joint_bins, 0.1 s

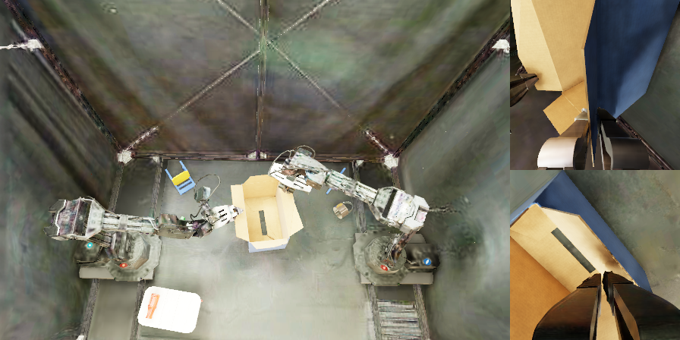R joints -30 10 -6 1 84 87, 197 -98 208, 1 2 -100, -45 -89 -2, 0. L joints 3 -12 43 74 29 -163, 123 71 184, 51 -64 -58, -7 64 -77, 2. Camera -234 23 1239, 44 -1 -90, 2 -100 1

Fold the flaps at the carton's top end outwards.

128 128 128 128 128 128 0 128 128 128 128 128 128 0
